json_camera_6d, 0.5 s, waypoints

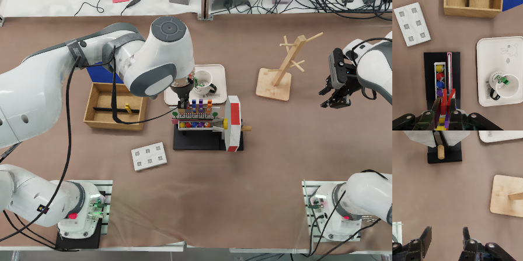R 447 -112 816, -21 36 91, 8 -92 39, 45. L -35 -109 800, 5 28 96, 2 -96 28, 14. Camera 1046, -1 -32 -95
{"right": {"position": [0.447, -0.112, 0.816], "rotation": [-0.974, -0.157, -0.161, 0.084, -0.919, 0.386], "gripper": 0.045}, "left": {"position": [-0.035, -0.109, 0.800], "rotation": [-0.999, -0.006, 0.050, 0.019, -0.960, 0.278], "gripper": 0.014}}

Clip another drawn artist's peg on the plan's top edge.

{"right": {"position": [0.447, -0.111, 0.816], "rotation": [-0.974, -0.154, -0.168, 0.078, -0.918, 0.390], "gripper": 0.045}, "left": {"position": [-0.035, -0.105, 0.811], "rotation": [-0.999, -0.009, 0.041, 0.021, -0.953, 0.301], "gripper": 0.000}}
